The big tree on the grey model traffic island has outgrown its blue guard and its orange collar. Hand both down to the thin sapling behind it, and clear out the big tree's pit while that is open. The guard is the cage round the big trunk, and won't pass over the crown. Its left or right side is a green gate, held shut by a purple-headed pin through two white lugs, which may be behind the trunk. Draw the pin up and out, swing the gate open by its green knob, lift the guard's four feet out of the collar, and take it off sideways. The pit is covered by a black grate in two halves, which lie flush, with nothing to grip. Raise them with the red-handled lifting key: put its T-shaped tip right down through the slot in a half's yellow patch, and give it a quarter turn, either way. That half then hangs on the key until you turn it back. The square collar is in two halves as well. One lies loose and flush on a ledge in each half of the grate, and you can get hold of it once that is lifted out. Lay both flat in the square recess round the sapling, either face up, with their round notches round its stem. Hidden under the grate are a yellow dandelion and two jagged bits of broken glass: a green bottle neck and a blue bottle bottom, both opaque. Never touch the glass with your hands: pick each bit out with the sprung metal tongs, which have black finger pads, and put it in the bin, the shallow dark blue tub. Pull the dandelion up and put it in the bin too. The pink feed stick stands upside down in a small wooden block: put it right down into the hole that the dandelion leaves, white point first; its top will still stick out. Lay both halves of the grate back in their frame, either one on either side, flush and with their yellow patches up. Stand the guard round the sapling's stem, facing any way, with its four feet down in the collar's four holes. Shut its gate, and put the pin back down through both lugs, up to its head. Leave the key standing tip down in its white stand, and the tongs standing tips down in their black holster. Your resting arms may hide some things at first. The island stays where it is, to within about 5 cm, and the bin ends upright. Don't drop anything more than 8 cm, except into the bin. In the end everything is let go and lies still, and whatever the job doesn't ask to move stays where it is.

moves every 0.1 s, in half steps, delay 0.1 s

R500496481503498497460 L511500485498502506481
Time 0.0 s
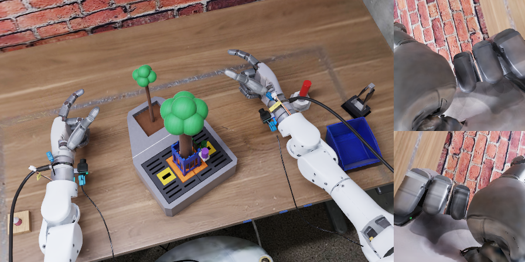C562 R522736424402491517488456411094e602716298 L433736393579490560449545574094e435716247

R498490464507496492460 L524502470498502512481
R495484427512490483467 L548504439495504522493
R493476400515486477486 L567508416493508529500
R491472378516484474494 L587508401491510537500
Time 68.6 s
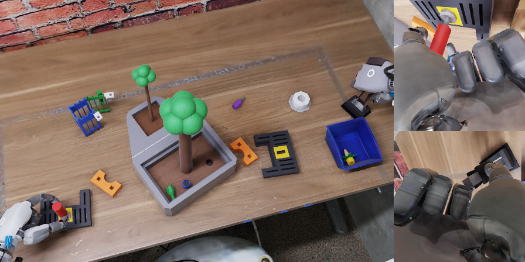C562 R621751414539587530562500422022e637678300 L414760329556579526445511583038e408679208

hold
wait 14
R500502500500500500494
R500502500500500500494
hold
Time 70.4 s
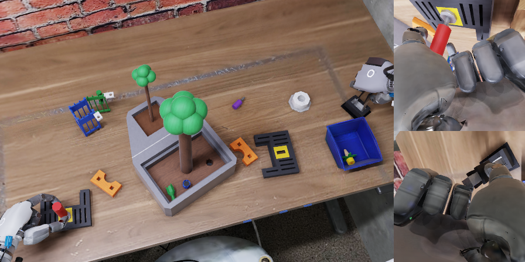C562 R621752414539587530562500421019e637678300 L414760329556579526445511583038e408679208

hold
hold
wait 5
R502498501500500500505
R502498501500500500505
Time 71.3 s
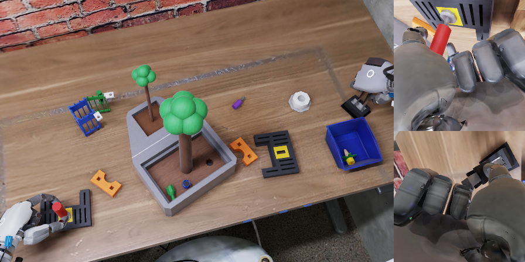C562 R621752414539587531562500421018e637679300 L414760329556579526445511583038e408679208

hold
hold
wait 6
R500480500500500500495
R500460500500500500495
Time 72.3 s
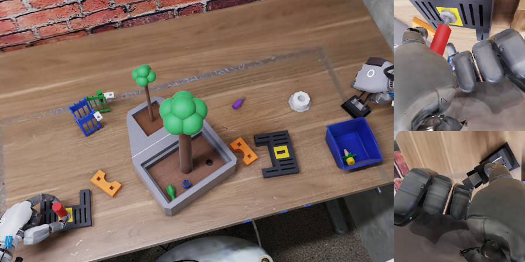C562 R621751413539587530562500421020e637678300 L414760329556579526445511583038e408679208

R489438495
R479430487
R455424463502496501500
R435418447e514512454
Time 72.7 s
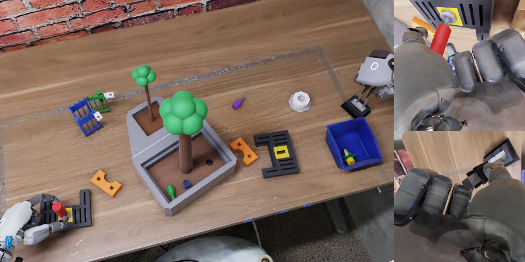C562 R617738410539587530562500421017e639676296 L414760329556579526445511583038e408679208

R419420431502490499500e513522452
R411420427504488499500
R409426422506480502500
R409438416504476501500
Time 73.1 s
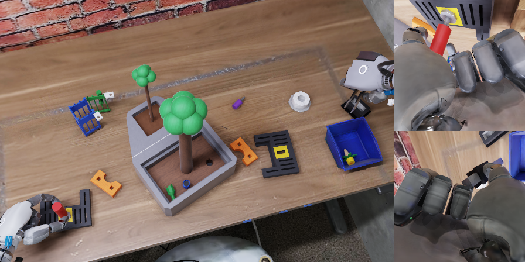C562 R600723395536587534568501427017e642678288 L414760329556579526445511583038e408679208

R409454409504466501500
R405464406506456500500
R407482400508444502500
R408494399510436503500
